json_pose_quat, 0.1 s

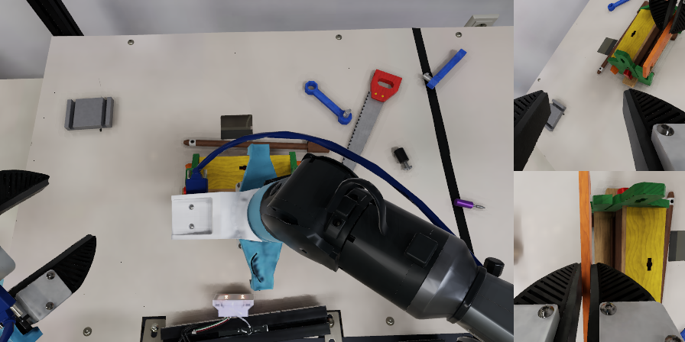R 216 -15 126, 19 26 -95, 98 -1 20, 7. L 197 175 241, 67 -45 -59, -73 -53 -43, 66. Camera 105 -31 619, 34 -1 -94, -3 -100 0
{"right": {"position": [0.216, -0.015, 0.126], "rotation": [0.022, -0.691, -0.704, -0.162], "gripper": 0.007}, "left": {"position": [0.197, 0.175, 0.241], "rotation": [0.008, 0.748, -0.485, 0.453], "gripper": 0.066}}

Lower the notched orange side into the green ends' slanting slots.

{"right": {"rotation": [0.023, -0.692, -0.703, -0.162], "gripper": 0.000}, "left": {"position": [0.186, 0.168, 0.225], "rotation": [0.036, 0.758, -0.494, 0.424], "gripper": 0.065}}
